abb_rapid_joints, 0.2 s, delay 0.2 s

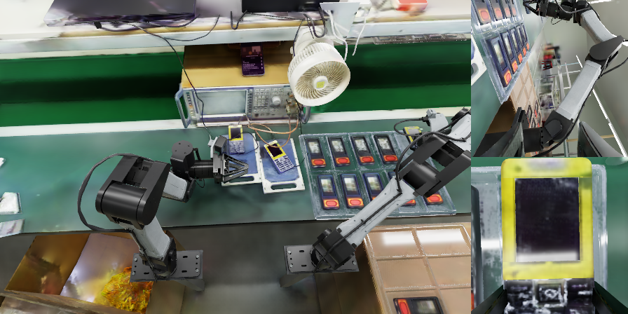R joints -55 142 127 -61 -17 -52, 348 -645 59, 38 -3 -92, -2 -100 2, 54. L joints -17 98 24 67 74 -73, 241 -11 152, -1 -100 -4, -16 -4 99, 39. Camera -129 16 842, 51 -1 -86, -4 -100 -2
T_ROB_R: MoveAbsJ [-55.0,141.8,127.5,-60.9,-17.0,-52.0], vmax, fine, tool0;
T_ROB_R: g_MoveTo 53.7;
T_ROB_L: MoveAbsJ [-16.7,98.1,23.6,66.6,73.8,-73.3], vmax, fine, tool0;
T_ROB_L: g_MoveTo 39.5;

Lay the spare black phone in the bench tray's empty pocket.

T_ROB_R: MoveAbsJ [-55.3,143.3,128.2,-61.6,-20.3,-53.2], vmax, fine, tool0;
T_ROB_R: g_MoveTo 43.1;
T_ROB_L: g_MoveTo 40.2;
